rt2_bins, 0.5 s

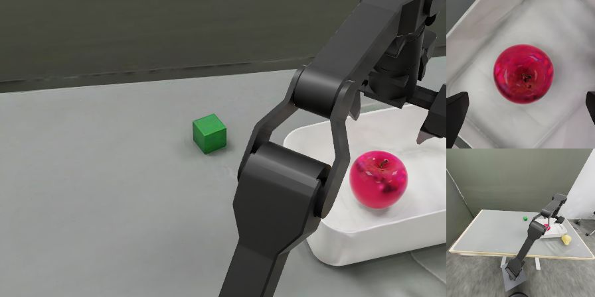R 439 225 155, 25 14 -96, 45 -89 -1, 85. Camera -113 -260 752, 39 63 -67, 85 -52 0

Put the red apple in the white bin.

1 128 128 128 128 128 128 0
